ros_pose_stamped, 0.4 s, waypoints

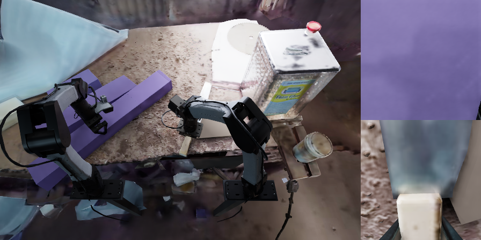R 239 -68 19, 1 -1 -100, -31 -95 1, 32. L 270 347 54, -5 -11 -99, -70 -70 11, 98. Camera -170 -34 885, 49 1 -87, 1 -100 -1
right_pose: {position: {x: 0.2387, y: -0.0680, z: 0.0194}, orientation: {x: 0.987, y: -0.158, z: 0.003, w: 0.005}}
right_gripper: {position: 0.0315}
left_pose: {position: {x: 0.2704, y: 0.3467, z: 0.0544}, orientation: {x: 0.923, y: -0.380, z: -0.002, w: 0.061}}
left_gripper: {position: 0.0982}

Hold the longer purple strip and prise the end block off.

right_pose: {position: {x: 0.2395, y: -0.0669, z: 0.0183}, orientation: {x: 0.986, y: -0.164, z: -0.001, w: 0.003}}
right_gripper: {position: 0.0000}
left_pose: {position: {x: 0.2709, y: 0.3475, z: 0.0546}, orientation: {x: 0.923, y: -0.380, z: -0.001, w: 0.059}}
